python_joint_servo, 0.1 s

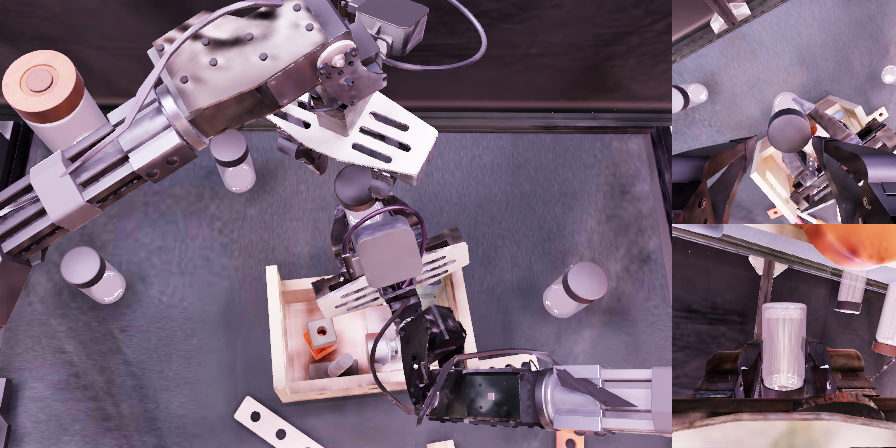R joints -7 23 21 82 -63 -55, 256 -19 148, 93 30 -21, -34 93 -15, 35. L joints 28 36 -49 1 95 -36, 253 -6 214, 8 -13 -99, -47 -88 7, 52. Camera -6 5 752, 36 0 -93, 0 -100 0
right.servo_j([-0.117, 0.399, 0.366, 1.430, -1.106, -0.965])
right.gripper.move(0.035)
left.servo_j([0.497, 0.624, -0.859, 0.025, 1.660, -0.624])
left.gripper.move(0.052)

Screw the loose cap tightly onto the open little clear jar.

right.gripper.move(0.000)
left.servo_j([0.490, 0.642, -0.938, 0.028, 1.716, -0.585])
left.gripper.move(0.053)
